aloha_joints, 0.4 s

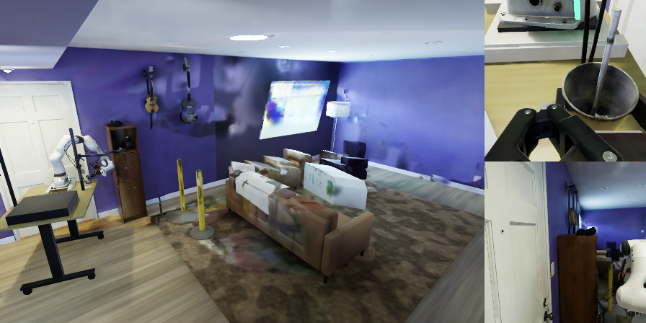R joints -88 36 -3 -118 4 90 0, 290 2 -166, -90 5 -43, 6 100 0, 66. Camera 1018 -3515 1035, 35 89 -31, 93 -36 0
[-1.537, 0.635, -0.054, -2.060, 0.061, 1.571, 0.001, 0.75]

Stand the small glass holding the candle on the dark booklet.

[-1.537, 0.648, -0.055, -2.077, 0.046, 1.613, -0.008, 0.62]
